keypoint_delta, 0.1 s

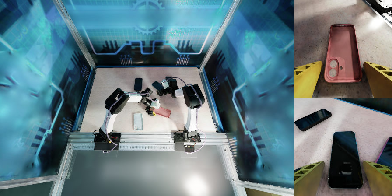R 132 954 645, -52 62 58, 75 2 66, 85. L 76 959 429, 69 67 -26, -35 -1 -94, 89. Camera 972, -1 87 50, 100 1 0

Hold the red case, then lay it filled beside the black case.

R501510500501496505495496499 L498508499494504497491510507
